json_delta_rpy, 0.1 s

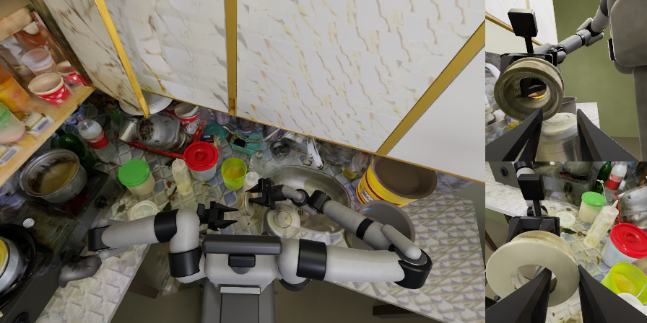R 241 -26 317, 6 91 -41, 99 0 14, 30. L 179 24 282, -10 -91 40, -99 4 -14, 37. Camera -149 10 1167, 54 -1 -84, 1 -100 2

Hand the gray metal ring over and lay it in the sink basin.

{"right": {"position": {"x": 1.0, "y": -2.9, "z": 0.8}, "rotation": {"roll": -0.4, "pitch": -0.1, "yaw": -0.2}, "grip": 0.25}, "left": {"position": {"x": 5.7, "y": 9.4, "z": -8.6}, "rotation": {"roll": 2.3, "pitch": 0.1, "yaw": -0.4}}}
